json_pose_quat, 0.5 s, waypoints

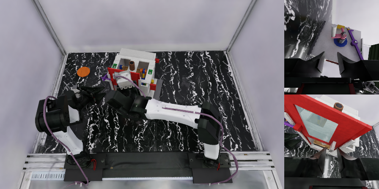R 287 67 230, 95 -1 -32, 7 -97 23, 35. L 358 248 102, 83 -52 -23, 27 1 96, 43. Camera -183 11 959, 52 1 -86, 0 -100 -1
{"right": {"position": [0.287, 0.067, 0.230], "rotation": [0.073, 0.807, 0.097, 0.578], "gripper": 0.035}, "left": {"position": [0.358, 0.248, 0.102], "rotation": [0.565, 0.654, 0.430, 0.260], "gripper": 0.043}}

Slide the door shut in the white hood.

{"right": {"position": [0.287, 0.069, 0.231], "rotation": [0.071, 0.807, 0.093, 0.578], "gripper": 0.036}, "left": {"rotation": [0.565, 0.654, 0.429, 0.261]}}
